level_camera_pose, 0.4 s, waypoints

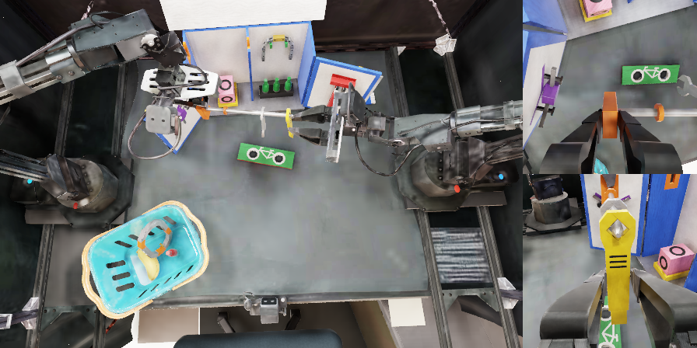R 70 603 273, -97 17 17, 17 0 98, 19. L -137 582 309, 17 99 -4, 97 -17 -17, 14. Camera 814, -1 97 25, 100 1 0
R517651318403517517517500598019 L466645327517599496597483483014

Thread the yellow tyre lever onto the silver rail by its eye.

R512652319403517517517501599007 L466645327517599496597483483000
